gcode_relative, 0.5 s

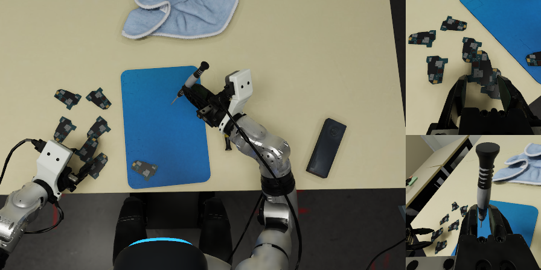R 379 -41 164, 69 67 -29, 51 -72 -47, 14. L 250 199 49, 60 -42 -68, -54 -84 4, 44. Camera 154 -1 855, 18 -9 -98, -2 -100 9

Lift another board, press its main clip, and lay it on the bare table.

T1 G91 G1 X-0.5 Y0.1 Z-0.4 A0.1 B0.2 C0.0 S0.0
T2 G91 G1 X-27.1 Y45.1 Z-18.6 A0.1 B-0.4 C7.1 S29.0
